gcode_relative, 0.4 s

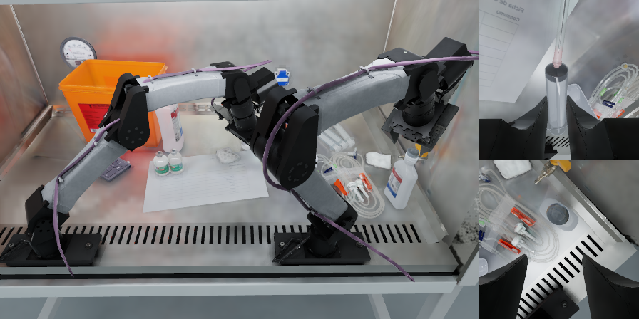R 129 -502 219, 46 -46 -76, -71 -71 0, 58. L 273 -185 85, 26 -20 -95, 62 -71 32, 18. Camera -472 -128 681, 76 0 -64, 0 -100 -1

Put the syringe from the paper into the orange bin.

T1 G91 G1 X0.0 Y0.0 Z0.0 A0.0 B0.0 C0.0 S58.2
T2 G91 G1 X0.9 Y-0.6 Z0.4 A0.1 B0.1 C0.0 S0.0
